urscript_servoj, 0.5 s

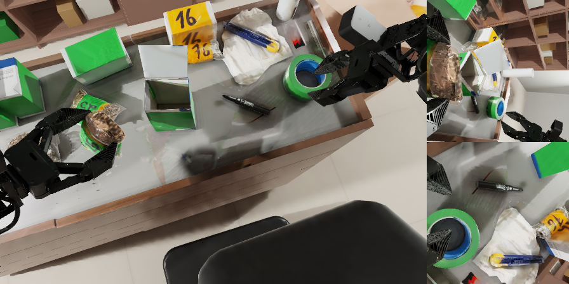R joints -10 -57 4 -137 -18 80 55, 397 -260 87, 29 41 -87, 81 -59 -1, 51. L joints -110 101 -124 -132 63 8 -27, 393 181 186, 45 -80 -39, -88 -48 -2, 73. Camera 153 49 745, 26 -8 -96, -29 -96 0
servoj([-0.1784, -0.9973, 0.0632, -2.3871, -0.3126, 1.3963, 0.9570]) # right
rq_move(117) # right
servoj([-1.9149, 1.7712, -2.1664, -2.2976, 1.0922, 0.1321, -0.4760]) # left
rq_move(59) # left

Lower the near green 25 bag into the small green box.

rq_move(119) # right
servoj([-1.7483, 1.5627, -2.0115, -2.6422, 1.2609, 0.1614, 0.4934]) # left
rq_move(119) # left
